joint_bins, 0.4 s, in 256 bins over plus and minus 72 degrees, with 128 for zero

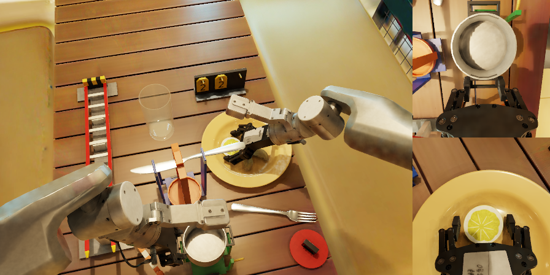R joints 74 38 -102 -76 63 20 24, 520 -65 23, 28 60 -74, 90 -43 0, 67. L joints -82 60 92 -128 -39 59 -45, 280 103 119, 0 -32 -95, -100 -1 0, 39. Camera 113 78 809, 49 -9 -87, -18 -98 0

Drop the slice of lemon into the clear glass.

128 128 128 128 128 128 128 246 130 128 129 129 129 127 130 96
